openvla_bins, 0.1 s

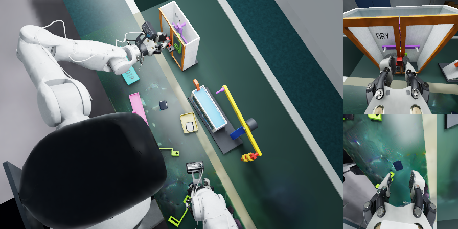R 113 298 1066, -3 -2 100, 99 -13 3, 50. L -23 -339 1147, 84 -45 30, 52 83 -19, 15. Camera 1213, 0 -23 -97

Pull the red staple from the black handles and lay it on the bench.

128 128 128 128 128 128 104 120 132 124 127 127 128 0
